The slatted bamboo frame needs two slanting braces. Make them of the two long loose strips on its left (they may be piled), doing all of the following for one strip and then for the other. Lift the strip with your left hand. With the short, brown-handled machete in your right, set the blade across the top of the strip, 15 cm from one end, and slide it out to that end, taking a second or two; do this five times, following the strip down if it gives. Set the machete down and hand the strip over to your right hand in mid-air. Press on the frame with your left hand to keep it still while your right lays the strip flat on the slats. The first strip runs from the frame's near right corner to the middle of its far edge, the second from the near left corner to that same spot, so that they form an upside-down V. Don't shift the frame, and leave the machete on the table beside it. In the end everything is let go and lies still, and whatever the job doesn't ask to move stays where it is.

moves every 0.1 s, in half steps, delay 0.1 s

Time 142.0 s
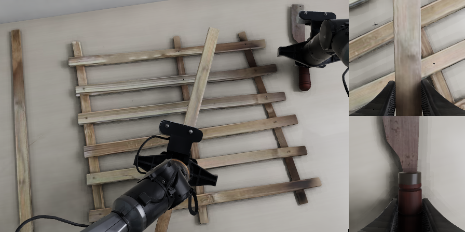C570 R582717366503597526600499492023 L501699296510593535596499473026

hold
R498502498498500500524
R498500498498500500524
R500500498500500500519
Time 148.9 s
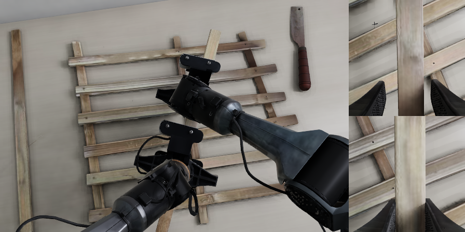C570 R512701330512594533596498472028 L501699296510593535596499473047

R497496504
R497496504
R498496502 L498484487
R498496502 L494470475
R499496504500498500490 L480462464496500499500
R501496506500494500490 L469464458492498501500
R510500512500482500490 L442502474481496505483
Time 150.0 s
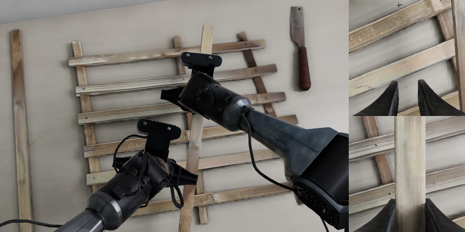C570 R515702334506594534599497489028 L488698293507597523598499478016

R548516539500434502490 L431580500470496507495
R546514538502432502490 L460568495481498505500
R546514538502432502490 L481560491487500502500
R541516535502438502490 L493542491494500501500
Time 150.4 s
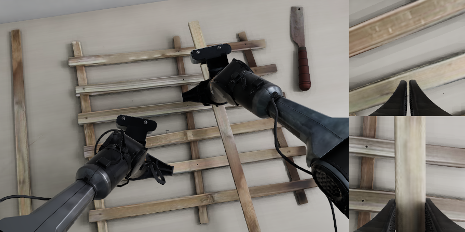C570 R523705340494594532597498525028 L477710295502600509598500482003

R537516531502444500490 L497526491
R528524523502458500490 L499514492
R522532516500468500490 L499510494
R514540511500478502490 L499508492
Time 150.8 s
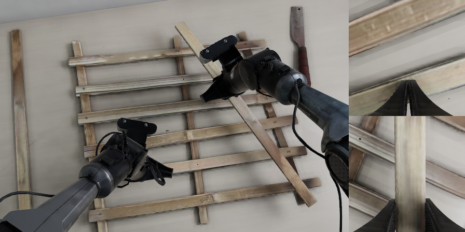C570 R529706345483594529585498553028 L477713295502600508598499481003

R511542508500486502490 L497508491
R507540505500492502490 L499508494
R506540501 L499506494
R506534499 L499506494
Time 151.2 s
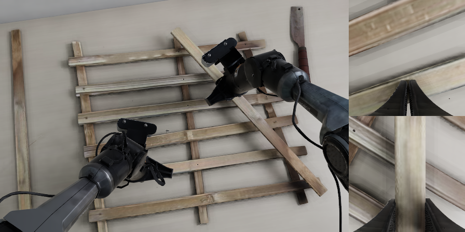C570 R530711346480594528580499560028 L477713294502600508598499481003

R506528499 L499506496
R506520499 L499506496
R506516499 L499506496
R506514499 L499506494
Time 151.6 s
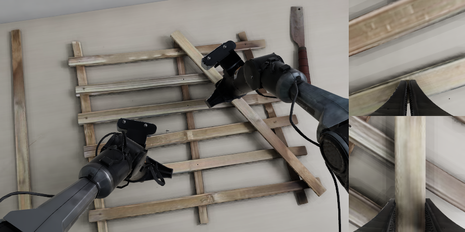C570 R530714346480594528579499561028 L477713294502600508598499481003

R507514497 L499506494
R507512497 L499506494
R507512497 L499506496
R504510499 L499506496
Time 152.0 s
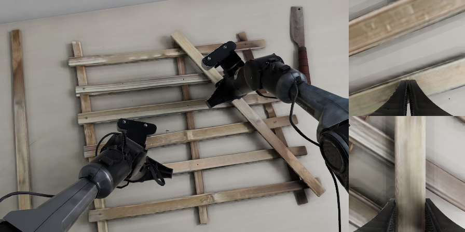C570 R530714346480594528580499561028 L477713294502600508598499481003

R502506500 L499506496
R502504500 L499506494
L499506494
L499506496
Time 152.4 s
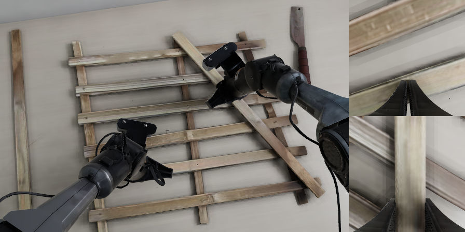C570 R531715346480594527580500560028 L477713294502600508598499481003

L499506496
L499506496
R500504498 L499506496
R500506500 L499506494
R500506500 L499506494
R500506498 L499506494
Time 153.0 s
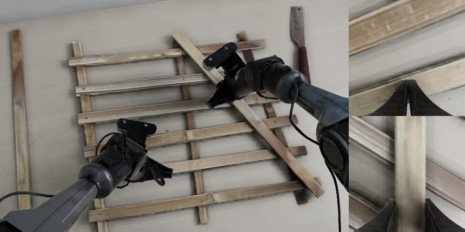C570 R531715346480594528580500560028 L477713294502600508598499481003

R500506498 L499506496
R501506496 L499506496
R501504496 L499506496
R501504496 L499506496
R501504496 L499506494
R501504496 L499506494
R500504498 L499506496
R500504498 L499506496
R500504498 L499506496
R500504498 L499506494
R500504498 L499506494
L499506494
L499506496
L499506496
L499506496
L499506494
L499506494
R500502498500500500516 L499506496
R500502498500500500516 L499506496
R500502498500500500512 L499506496
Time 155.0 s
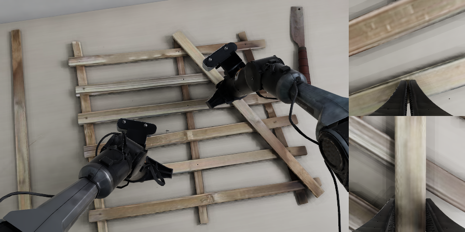C570 R531716347480594528580499560035 L477713294502600508598499481003

R499498496 L499506494
R499498496 L499506496
R499498496 L499506496
R499496496 L499506496
R501492496 L499506496
R499464496 L499498496
R498434498 L499490496
R524414504498510500500 L497458495
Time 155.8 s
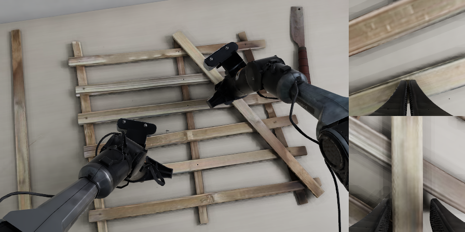C570 R531715346480594527581500559042 L477713294502600508598499481003

R545402520502518500500 L494426497
R588416544506536499508 L456420507500494500508
R626434558506552499508 L421428523502488498508
R652450563505562497508 L379452532502480498516
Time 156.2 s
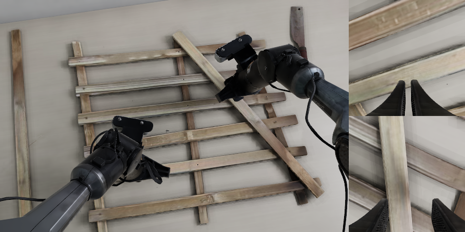C570 R539707345484596523587502549047 L474706294502600507599499483008

R658456562505564497505 L357470530502478500513
R656454561505564497507 L349480529502478500517
R656456561505562497505 L349480529502478500512
R635460554505554497500 L349480531502480500517
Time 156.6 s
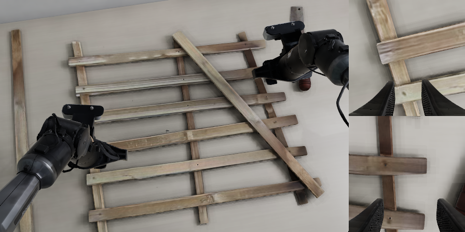C570 R564704352495597524599501516056 L451703299502600508600499497031

R616470544505544497500 L349480531502480500512
R571476533505526497500 L352478533504480501517
R538478525507512497500 L356480536504480501512
R517478521509504497500 L377484530502482500512
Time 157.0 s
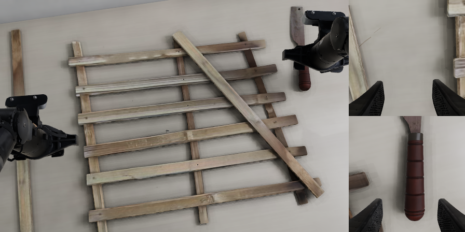C570 R580702355501598522600501493057 L429701304501600509600498508050

R510476522509502495500 L394486524500486500507
R508476522509500495500 L426488518500490500506
R508476522509500497500 L453488514
R505480517509500497500 L476490508
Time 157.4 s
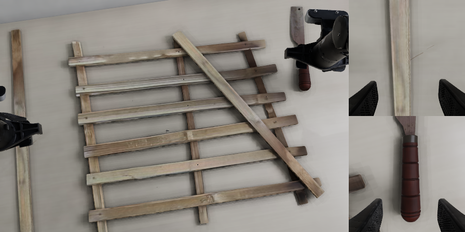C570 R581701356502597523600500492057 L409701308500600510598498519063

R502486511 L489490504
R501490506 L495490503
R501492506 L497488504
R501492506 L497488504
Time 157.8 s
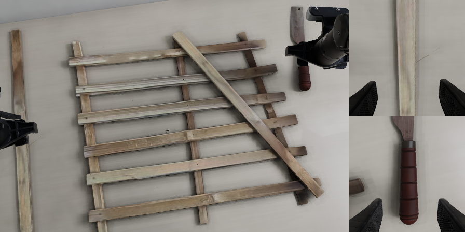C570 R582701357503597524600499492057 L407701308500600510598498519064

R501492506 L497490504
R499494504 L497492504
R500496502 L500494502
L500496502
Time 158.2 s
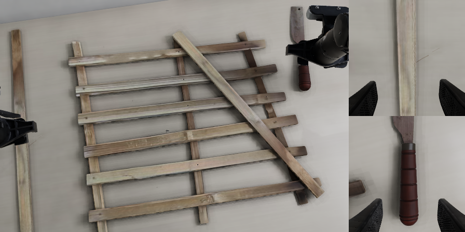C570 R582700358503597525600499492057 L407700309500600510598498519064

hold
hold
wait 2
R501510506 L499512504500498500496
R501520516 L499524506
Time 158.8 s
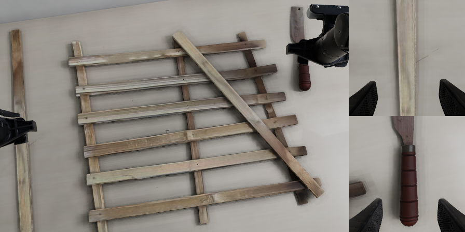C570 R582699358503597526600499492057 L407700309500600510598498519064

R502542537498498500500 L498552512500500500484
R503564553498496500500 L495576517500502500486
R502576547 L495580515502502500493
R502576535 L499576508
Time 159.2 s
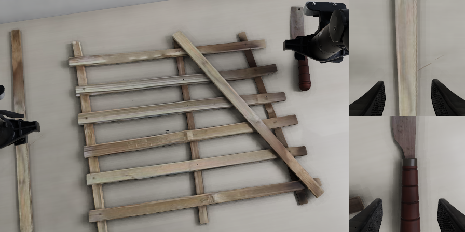C570 R582705364503596526600499492057 L407707310500600509598498518048

R503564519 L500558502
R505554509 L500544500
R503538505 L500528498
R504530501 L500516498
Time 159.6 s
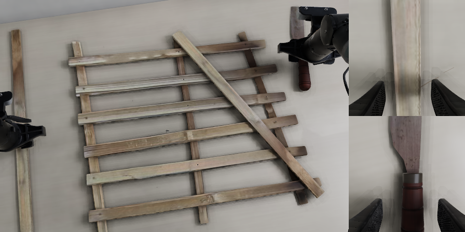C570 R581714367503596526600499493057 L407715311500600509598498518048

R505524497 L500510498
R505522495 L501508496
R505520493 L501508496
R505518493 L501508496
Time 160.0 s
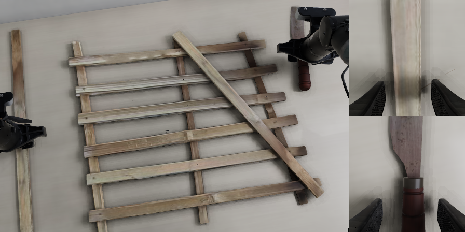C570 R581715368503596527600499493057 L407716311500600510598498518048

R505518493 L501508496
R503518492 L500506498
R503516492
R503510494
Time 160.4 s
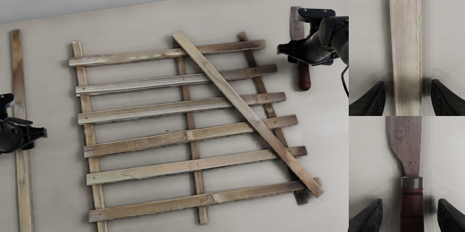C570 R582716368503596526600499493057 L407717311500600510598498518048

R501506496
R500502500
hold
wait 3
R498498500500498500460 L500500500500500500460
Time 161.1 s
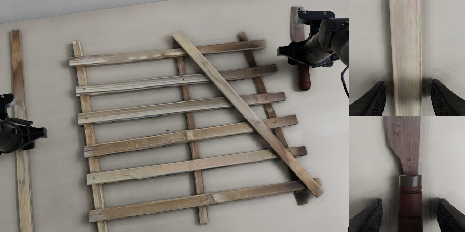C570 R582717367503597525600499493057 L407717311500600510598498518048

R500498500500498500460 L500500500500500500460
R500498500500500500463 L500500500500500500475
R500498500500500502483 L500500500500500500480
R500498500500500502484 L500500500500500502480
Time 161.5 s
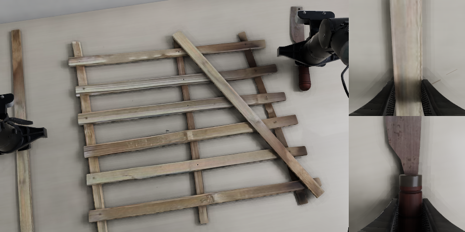C570 R582717367503597525600499494023 L407717311500600510598498518027

R500500500500500500484 L500500500500500500480
R500498500500500500484
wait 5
R500478500 L500480500
R500458500 L500460500
R495420495500498500490 L504428499
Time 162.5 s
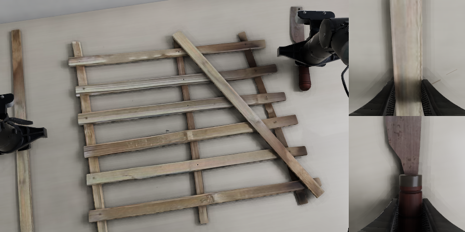C570 R582717367502597525600499494023 L407717311500600509598498518027

R491382494502496500490 L508398501502504500490
R468360476506486501490 L536404494506516501490
R446352460508476501490 L566426483508526501490
R427362441506470501490 L595452470506536499490
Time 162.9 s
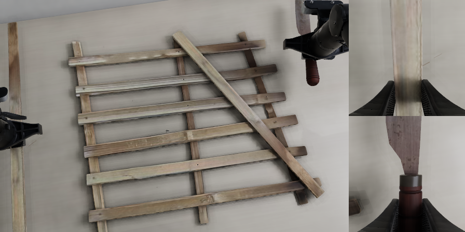C570 R582705365502597523600499495023 L408706310501600509599498517027

R415374427502466500490 L608466462506542499490
R411396416500464500490 L610470464509542497490
R410410409500462502490 L607468468511542498490
R405432404502458502490 L607468470513542498490
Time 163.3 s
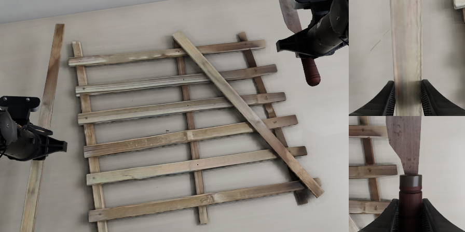C570 R569682353498597525599499515023 L426701302504599510600497492027

R402450400502456502490 L607468470513542498490
R395472393502454500490 L609468468513542496490
R391486388502452500490 L609468468511542496490
R390494388502452502490 L609468468511542496490
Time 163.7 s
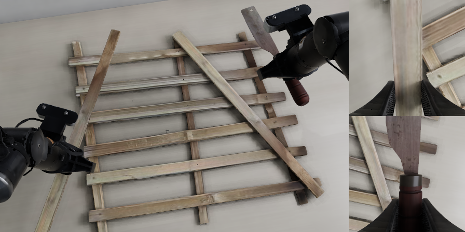C570 R554675337492597522592499539023 L443697296508599513595497469027

R387496389504450503490 L609468466511542498490
R390498396505452505490 L610470464511542498490
R394500398505454505490 L610470464511540496490
R411506418505462505490 L590472471509534495490
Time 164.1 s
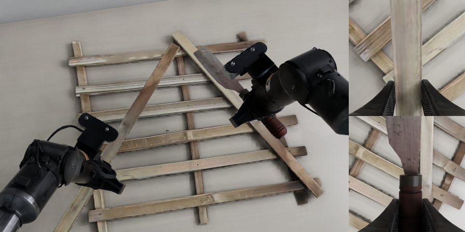C570 R537676318486597518578499563023 L461694290512598514585497447027

R426510432505470505490 L573476476509528495490
R449518457505480505490 L544480489507516497490
R466524476505488505490 L525482498507508497490
R481526491505496505490 L511484504505502497490
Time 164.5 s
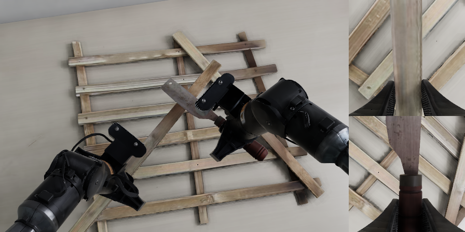C570 R526680307483597516566499575023 L471693286515598514576498436027

R486524498503498505490 L509482508505502497490
R490520500 L507484507505502497490
R490514500 L507484507507502497490
R490510500 L507486505
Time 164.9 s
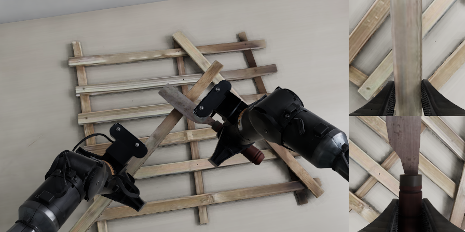C570 R526683306482597517566499575023 L471692286515598514576498435027

R490504500 L505488505
R492502499 L505494505
R492502499 L503496505
R492502499 L504496503
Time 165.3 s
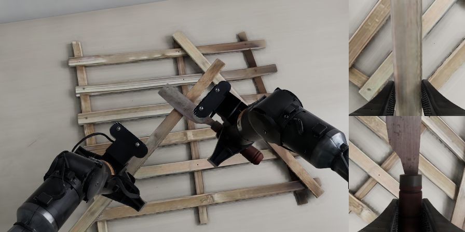C570 R525684307482597517566499575023 L472691286516598516576498435027

R494502497 L502496502
R496504497
R498502498
hold
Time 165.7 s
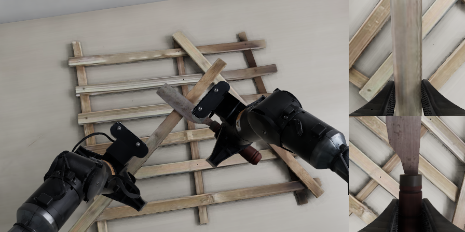C570 R525684307481597518566499575023 L472691286516597516575498434027

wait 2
R505504505
R512504512
R525504529
R539502543
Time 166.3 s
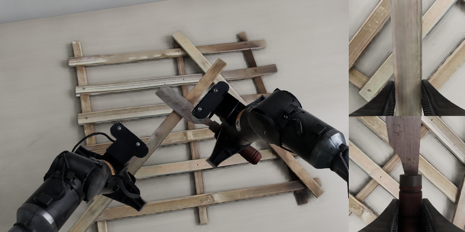C570 R525684307480597517564500577023 L472691286516597516575498434027

R553498560
R559494569
R559490569
R557490567
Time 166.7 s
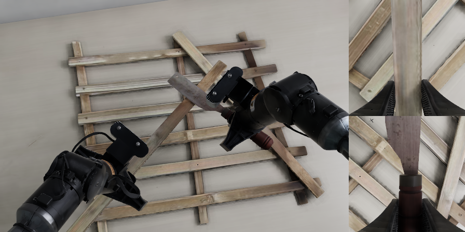C570 R532685316480597517565500576023 L472690287516597517575499434027

R556490564
R556488562
R556488562
R556486564
